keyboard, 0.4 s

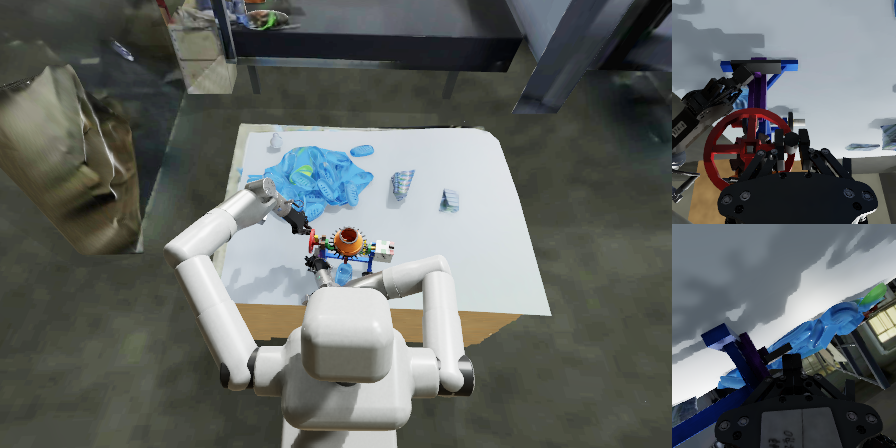R -72 1193 569, -25 56 79, -88 -46 5, 0. L -96 1093 629, 50 86 -7, 14 0 99, 13. Camera 1243, 1 86 51, 100 -1 0

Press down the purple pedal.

R> a1 r2 w1 L> r8 s2 x11
